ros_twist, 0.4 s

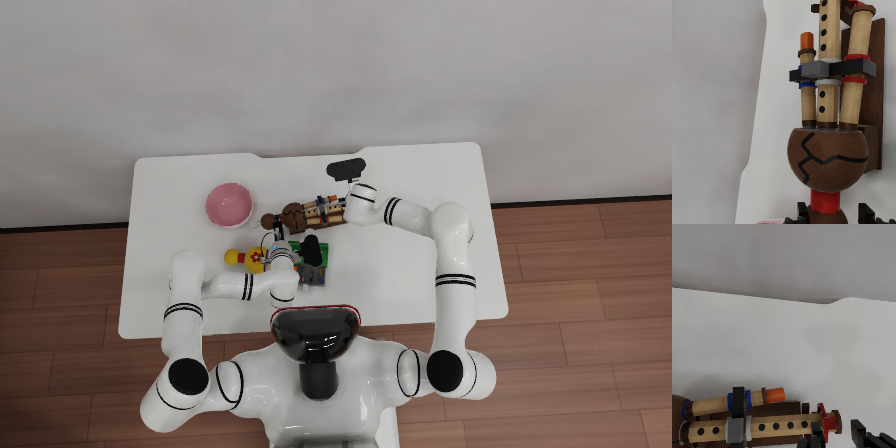R 471 -108 154, 36 -2 -93, 15 -99 8, 29. L 412 116 124, 70 11 -70, -70 -11 -71, 49. Camera 42 -31 1300, 30 -2 -95, -6 -100 0

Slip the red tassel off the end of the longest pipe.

right_twist: {linear: {x: 0.006, y: -0.003, z: -0.045}, angular: {x: 0.02, y: 0.00, z: -0.02}}
right_gripper: {position: 0.029}
left_twist: {linear: {x: 0.024, y: 0.005, z: -0.026}, angular: {x: 0.00, y: 0.02, z: -0.03}}
left_gripper: {position: 0.049}
